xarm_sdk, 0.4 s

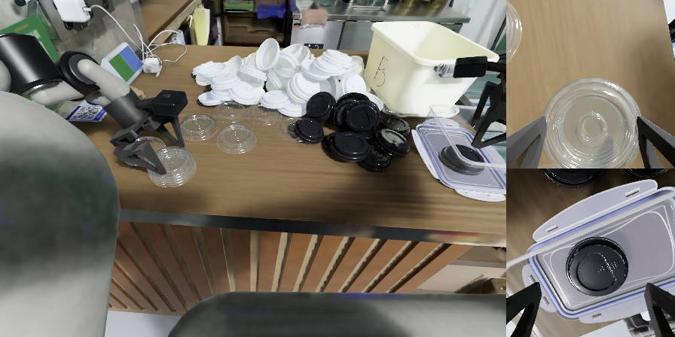R 449 -365 88, 7 14 -99, 85 -53 -2, 87. L 419 224 41, -11 -49 -87, -97 23 0, 76. Base. Camera 64 62 373, 70 0 -72, 1 -100 1
right.set_servo_cartesian([449.5, -365.4, 87.8, -179.0, -9.2, 57.9])
right.set_gripper_position(820)
left.set_servo_cartesian([419.3, 223.7, 41.2, -179.8, -30.0, -103.6])
left.set_gripper_position(716)
base.move(0.0, 0.0, 0.0)

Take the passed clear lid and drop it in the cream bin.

right.set_servo_cartesian([451.8, -364.3, 99.0, -179.8, -9.5, 58.2])
right.set_gripper_position(813)
left.set_servo_cartesian([417.9, 224.6, 38.3, -179.8, -30.0, -103.1])
left.set_gripper_position(668)
